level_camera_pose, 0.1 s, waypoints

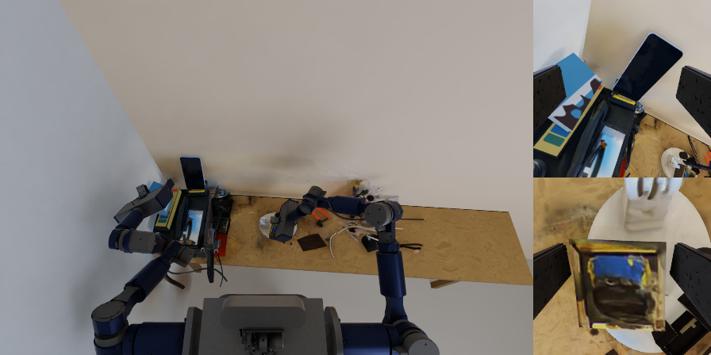R 53 1237 431, -33 94 8, 22 0 97, 79. L -356 911 460, 2 62 78, 89 -37 27, 86. Camera 1294, 1 87 49, 100 -1 0
R513809358467594508522500597079 L411728365502562578589463527086

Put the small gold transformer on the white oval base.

R513809358468594508523500597079
